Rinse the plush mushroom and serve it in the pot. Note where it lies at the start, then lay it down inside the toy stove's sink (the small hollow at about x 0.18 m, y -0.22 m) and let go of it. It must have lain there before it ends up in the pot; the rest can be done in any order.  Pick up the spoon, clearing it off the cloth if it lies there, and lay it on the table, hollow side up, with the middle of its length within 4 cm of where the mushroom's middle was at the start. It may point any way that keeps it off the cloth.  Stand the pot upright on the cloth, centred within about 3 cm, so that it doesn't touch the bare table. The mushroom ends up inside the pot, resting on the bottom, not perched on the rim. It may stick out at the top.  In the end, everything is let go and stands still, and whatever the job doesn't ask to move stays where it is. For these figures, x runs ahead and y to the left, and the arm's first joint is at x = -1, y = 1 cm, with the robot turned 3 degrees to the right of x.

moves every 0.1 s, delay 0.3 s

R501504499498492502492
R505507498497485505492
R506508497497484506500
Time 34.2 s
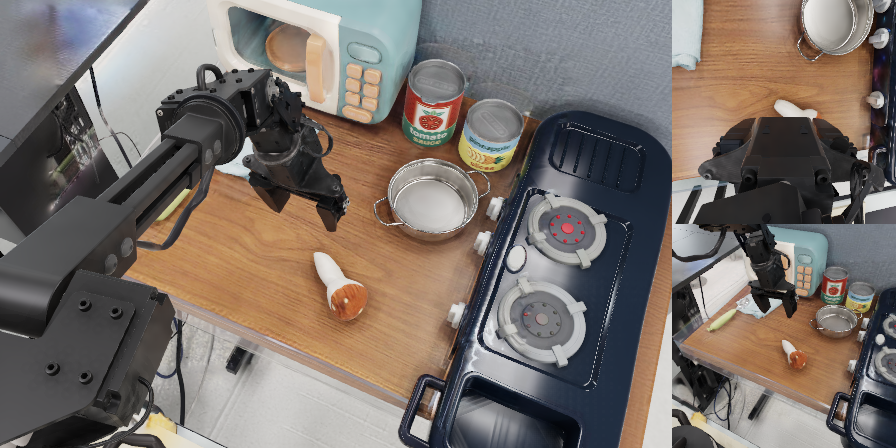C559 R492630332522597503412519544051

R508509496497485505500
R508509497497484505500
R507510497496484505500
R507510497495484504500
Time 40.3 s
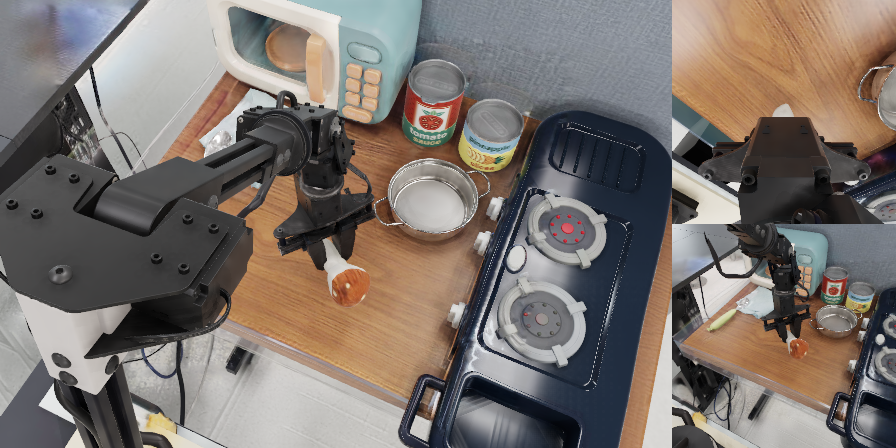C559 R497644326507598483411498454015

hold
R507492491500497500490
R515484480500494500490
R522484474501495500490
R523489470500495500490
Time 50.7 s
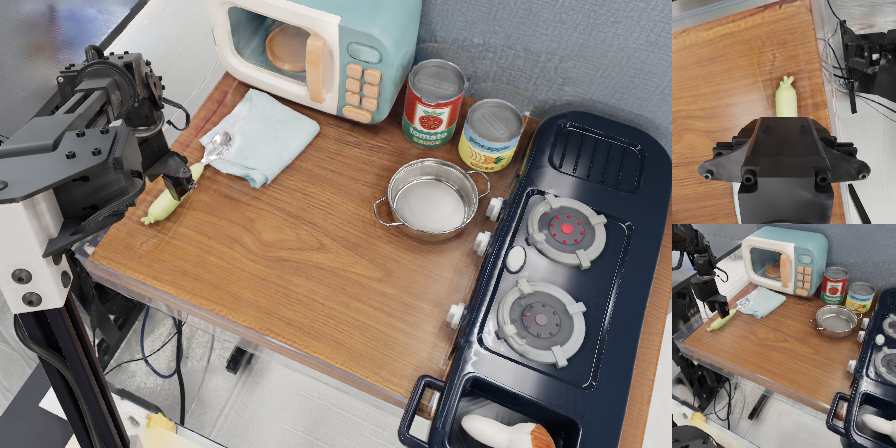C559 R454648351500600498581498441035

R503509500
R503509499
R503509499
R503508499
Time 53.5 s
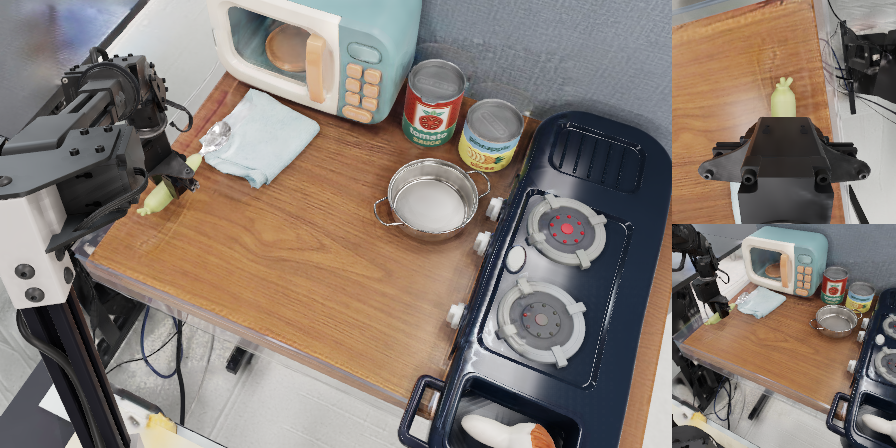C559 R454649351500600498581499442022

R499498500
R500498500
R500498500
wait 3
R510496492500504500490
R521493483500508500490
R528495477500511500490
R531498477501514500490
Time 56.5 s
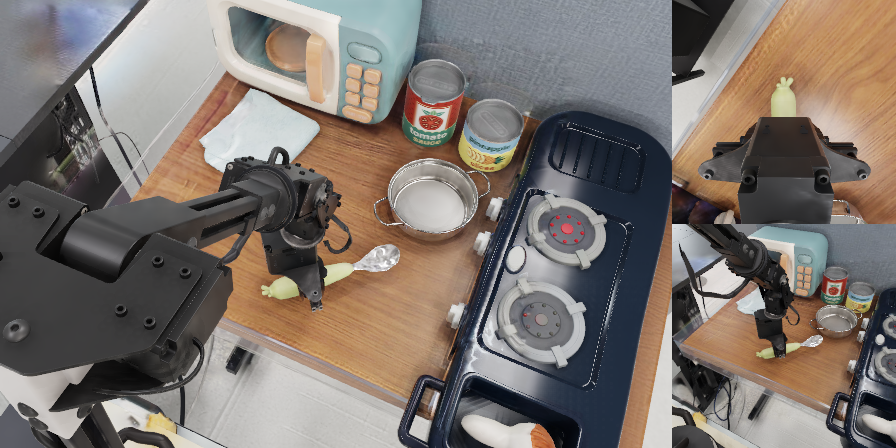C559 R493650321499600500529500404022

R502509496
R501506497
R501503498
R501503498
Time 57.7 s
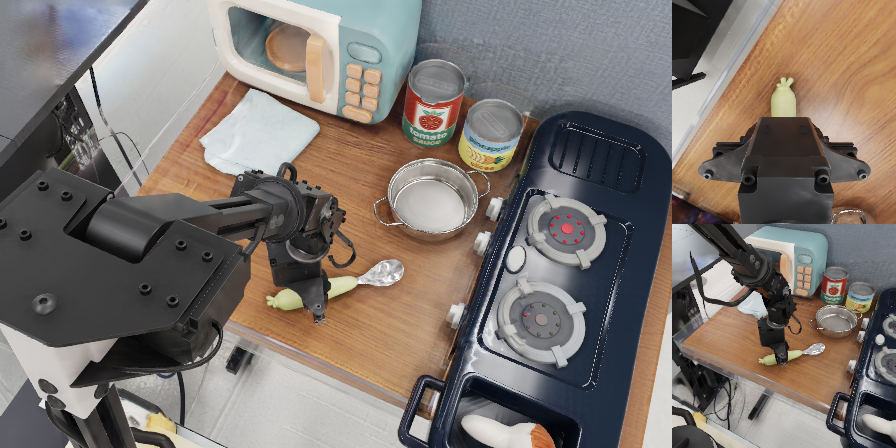C559 R493654320499600499525499403022

R500500500500500500512
hold
hold
hold
hold
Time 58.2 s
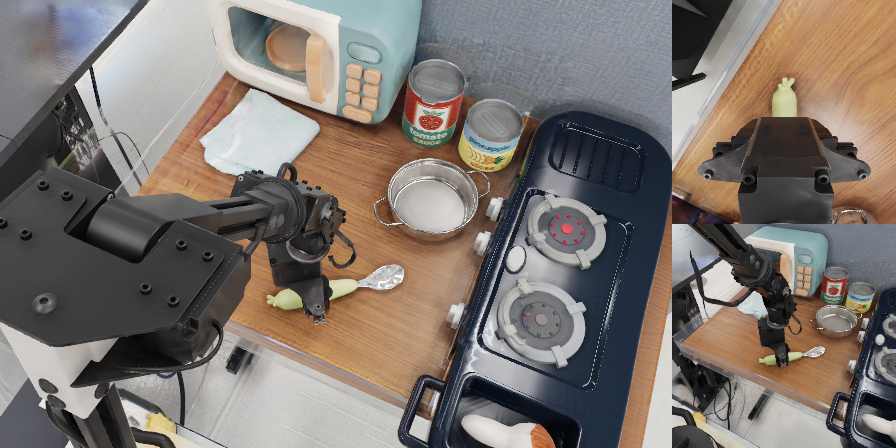C559 R493654320499600499525499403035

R502488501
R505476502
R517476507503502501500
R529479514506504500500
R530485511505505501500
R530490512506506501500
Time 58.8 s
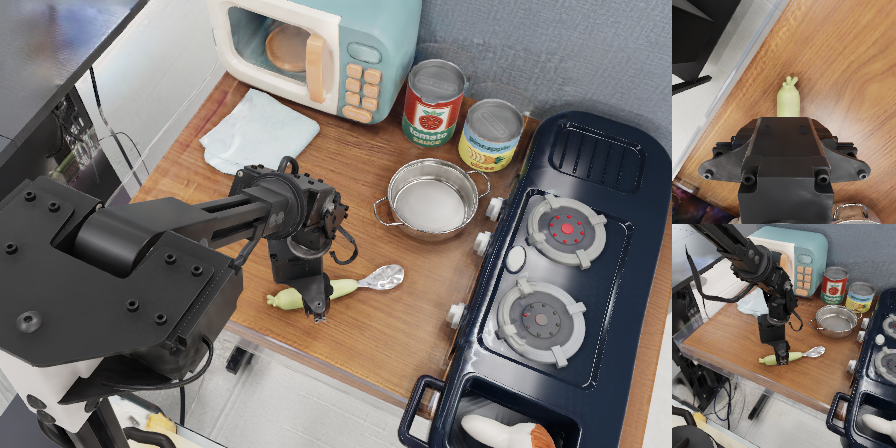C559 R496649321499600499525499403035

R532495513506506501500
R532497512505506502500
R530497511505505502500
R527498510505505501500
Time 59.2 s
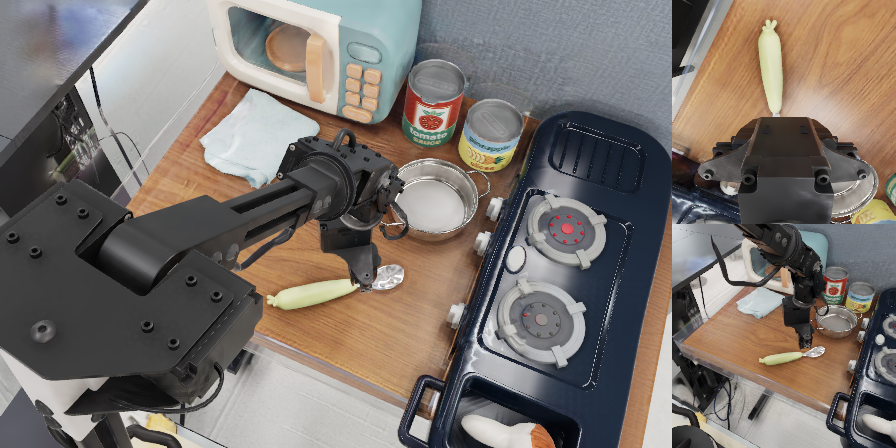C559 R507644326499600507519507402035

R522498508504505501500
R517499506503503501500
R513498506503502501500
R510500505503502502500
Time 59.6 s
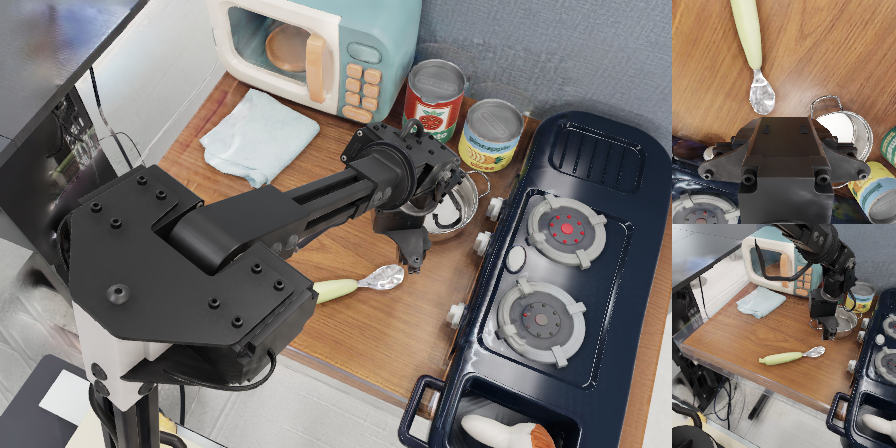C559 R519643331499599515511515402035

R508502504502502501500
R506503503502502501500
R506502504
R506501504502501501500
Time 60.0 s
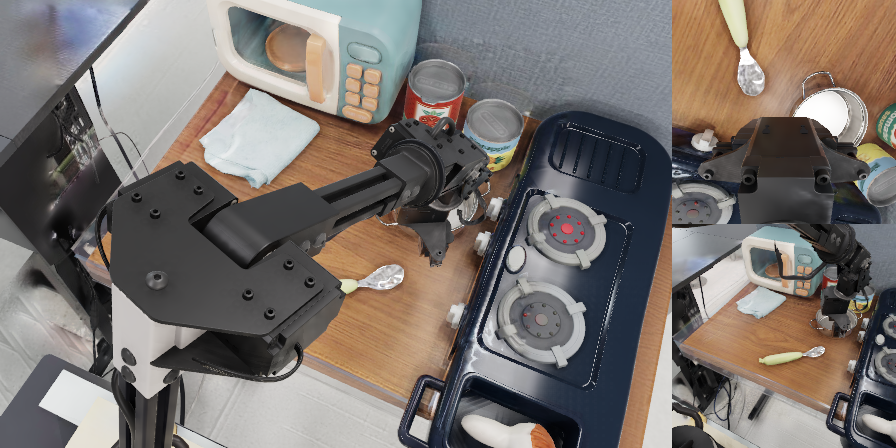C559 R523643333499598518508518402035

R507501505503502500500
R506500504
R503500503
R501499502
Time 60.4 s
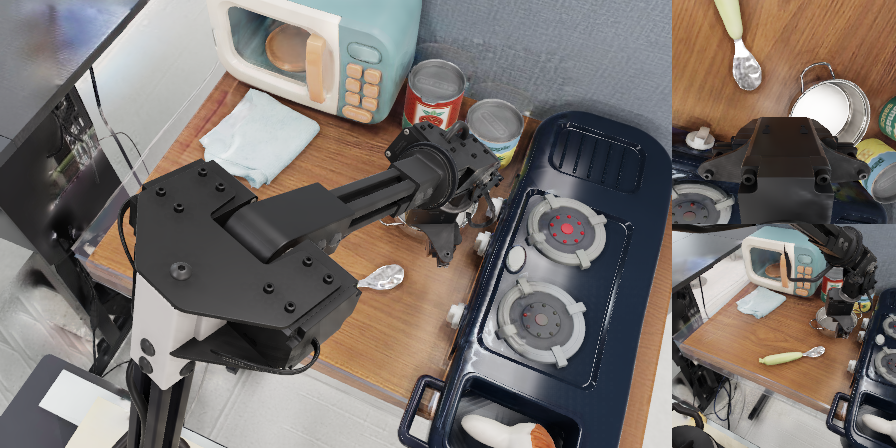C559 R525644333498598519505519402035

R500498502
R500498502
R500498502
R501498502
R501499501
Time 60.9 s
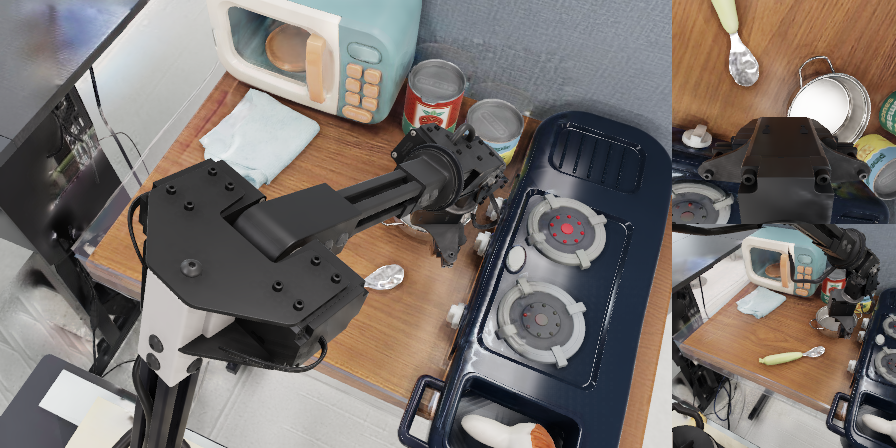C559 R526645334498598520504520402035

hold
hold
hold
R499506503
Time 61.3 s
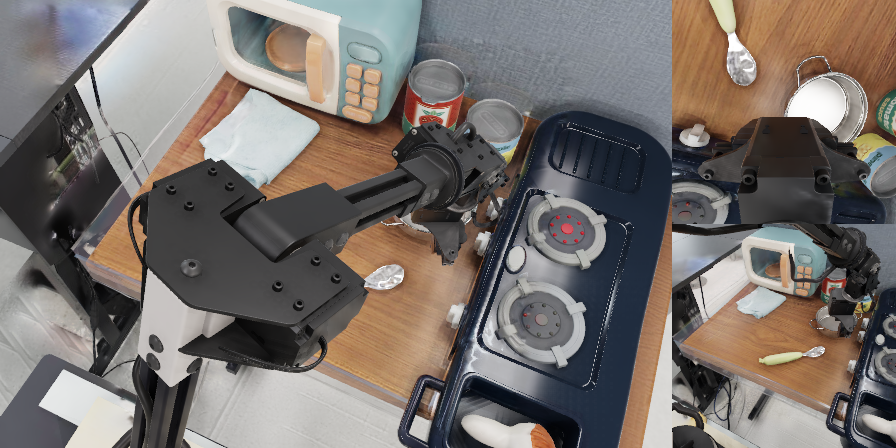C559 R526644334498598521505521402035

R498511505
R497514505
R498509503
R497507502
R497507503
R497508504
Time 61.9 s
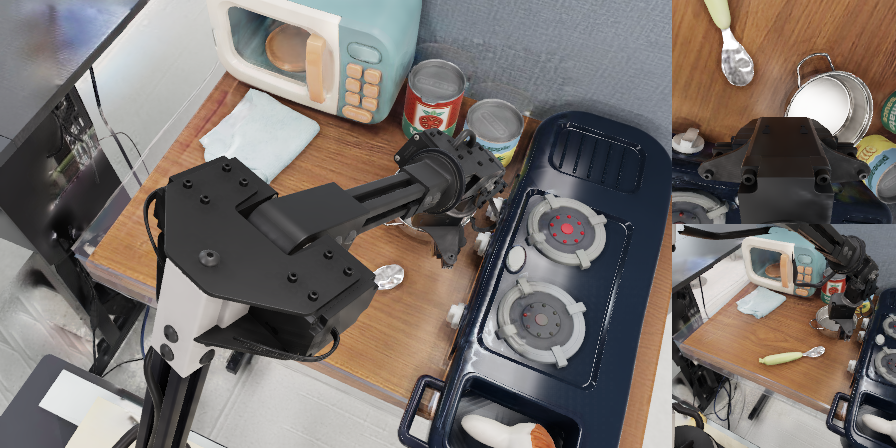C559 R527648335499598521503521402035

R496509504
R496508504
R497507503
R497505503
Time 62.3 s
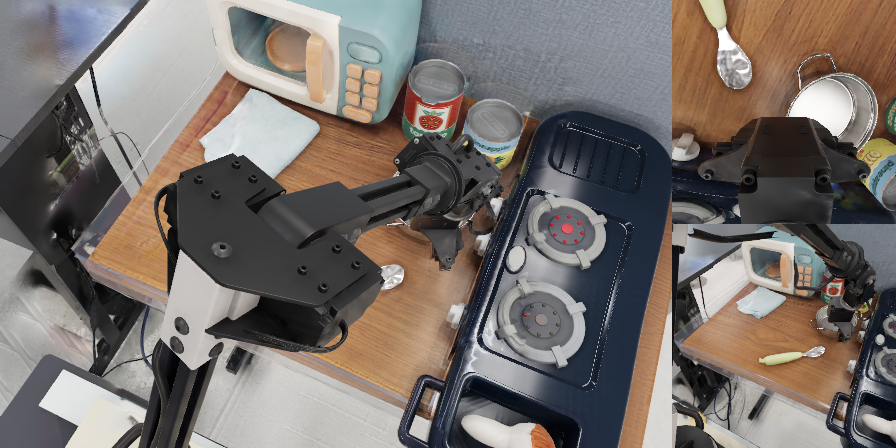C559 R527650336499598521503521402035

R497502502
R498501502
R498501501
R498501501
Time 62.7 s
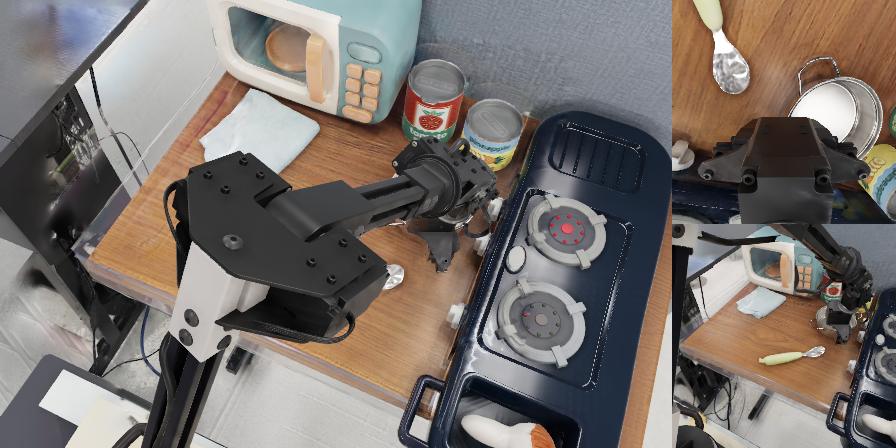C559 R526652336498598521503521402035

R498500501
R498500501
hold
hold
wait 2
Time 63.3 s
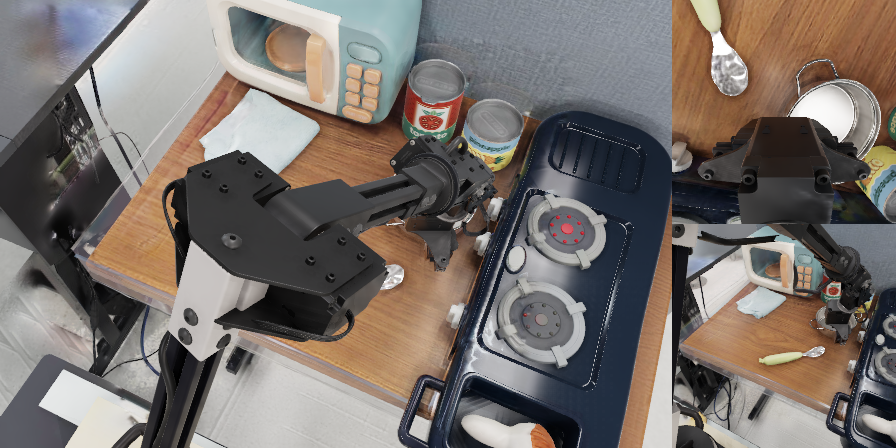C559 R526652337498598521504521402035

R500501500500500500464
R500501500500500500464
R500500500500500500479
R500500500500500500491
R500500500500500500491
R500500500500500500491
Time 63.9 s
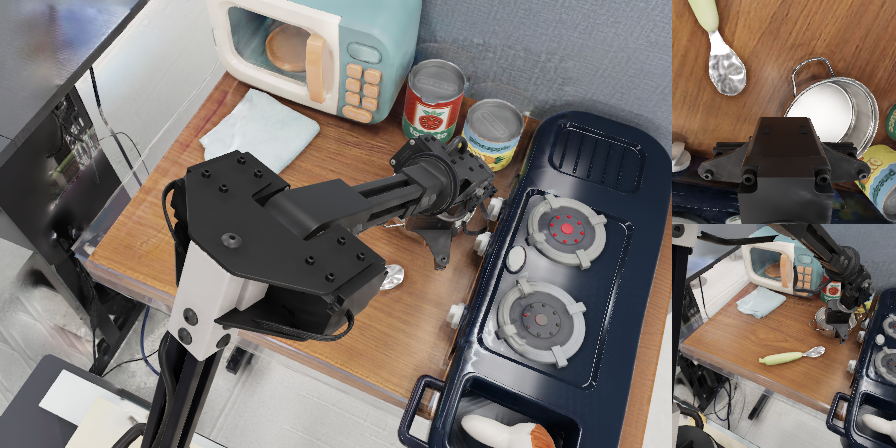C559 R526652337499598522504522402009

R500491499
R501482500
R502478499
R504474501
R504482501
R503492500
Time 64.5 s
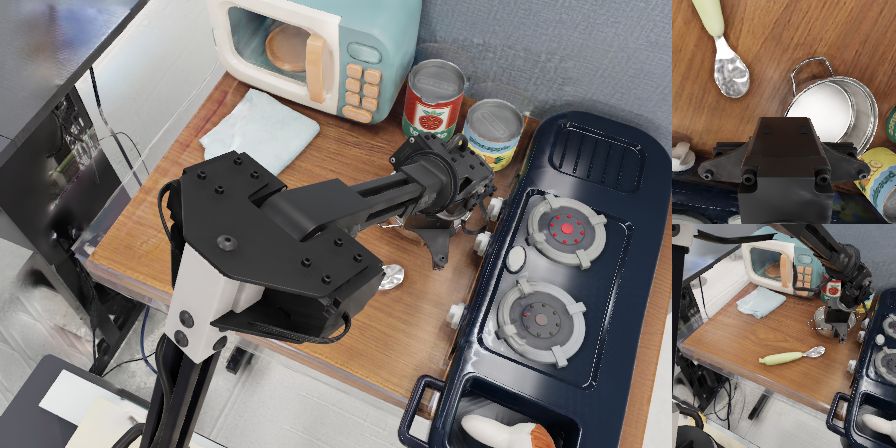C559 R525650336497598520504521402009

R502496499
R501497499
R502497499
R502497500
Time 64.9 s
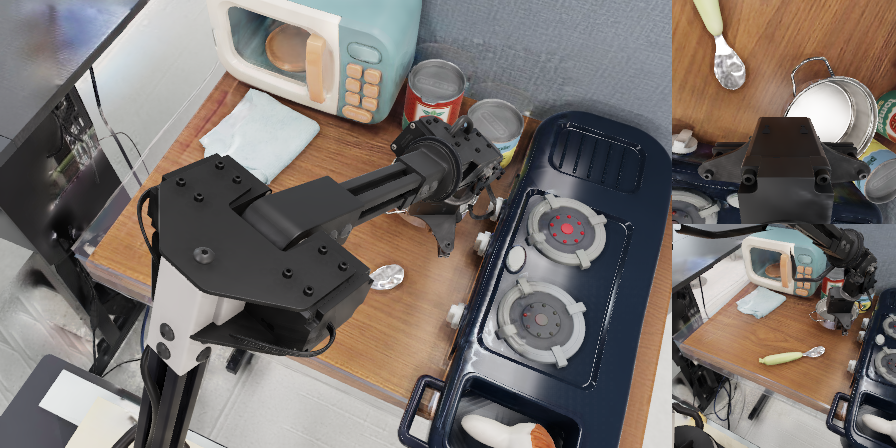C559 R526645337497598522504522402009

hold
hold
hold
hold
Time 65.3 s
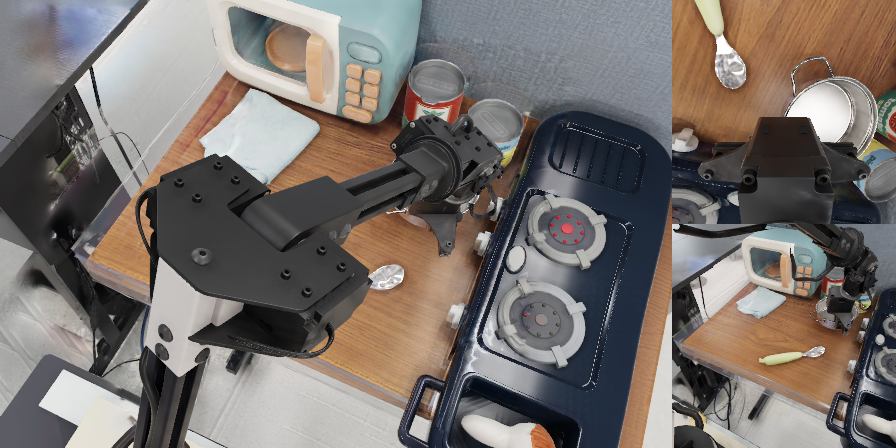C559 R526645337498598521504521402009

R500484500500501500492
R500468500500503500492
R494452505501505499492
R486446509501505499493
R475463516502503498493
R469483519502502498493
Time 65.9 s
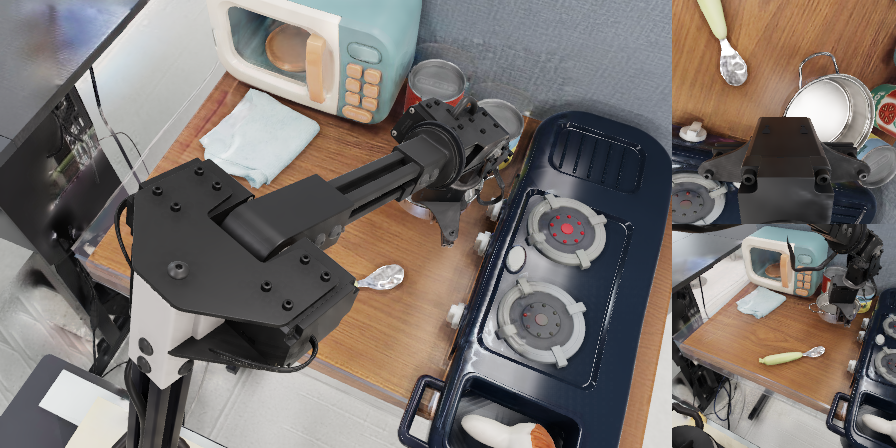C559 R526637336497598520500520402007

R464494519500502500493
R474497513
R474499513500500499493
R469502515500503499493
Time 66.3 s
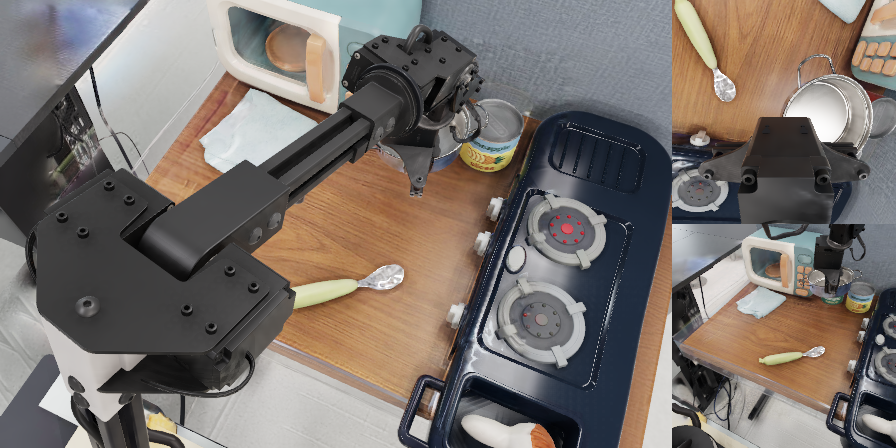C559 R517624342500598521492521403007

R465502518500502500493
R471501515501500500493
R473501514501501499493
R470501516500504499493
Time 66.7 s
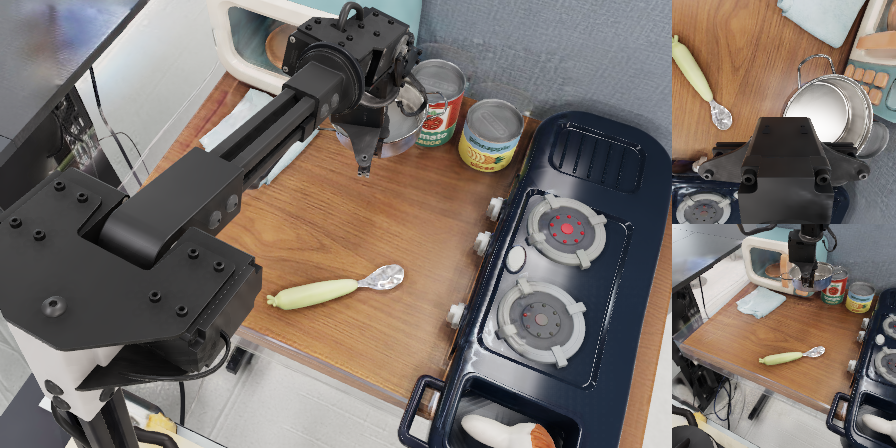C559 R506623346501598520487520403007

R465502519500503500493
R472503515
R473503514500501499493
R469503516500505499493
